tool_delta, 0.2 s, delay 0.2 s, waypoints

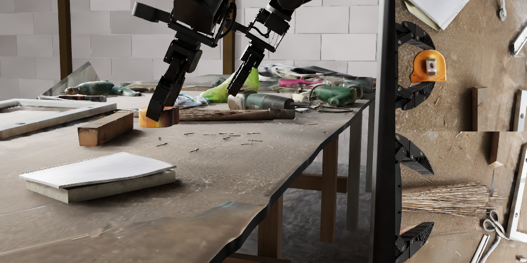R 90 170 1729, -50 86 2, 4 0 100, 105. L -82 156 1200, -41 91 6, 17 1 99, 75. Camera 243, 0 16 99, 100 0 0

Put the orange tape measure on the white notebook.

R500500500500501500500 L507467499500501498474
